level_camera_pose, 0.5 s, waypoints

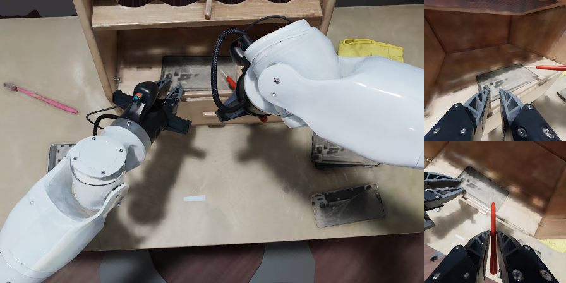R 75 600 262, -13 95 29, 84 -5 53, 9. L -66 653 312, 38 47 80, 91 0 -42, 19. Camera 835, 1 96 30, 100 -2 0
R519650316487595529584495553009 L484663328538547580591500458019

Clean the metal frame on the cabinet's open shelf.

R519649316487595530584495553000 L483658329538545581591500458019
